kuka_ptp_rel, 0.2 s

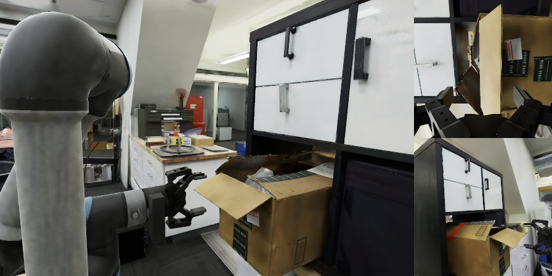R joints -209 -61 151 -271 -61 90, 489 20 260, 100 0 0, 0 0 -100, 85. Camera 221 -454 483, 50 85 -14, 86 -50 2

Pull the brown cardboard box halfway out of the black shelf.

PTP_REL {A1 -0.23, A2 0.15, A3 0.38, A4 -0.53, A5 0.23, A6 0.00}
GRIP(84.6)
